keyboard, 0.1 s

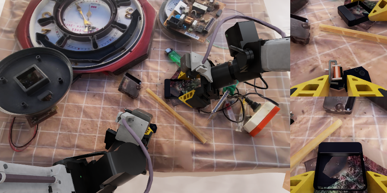R 94 531 285, -80 60 2, 3 2 100, 57. L -20 533 176, 38 50 78, 89 2 -45, 19. Camera 550, -1 90 44, 100 2 0

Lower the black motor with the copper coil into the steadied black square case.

R> x8 L> x9
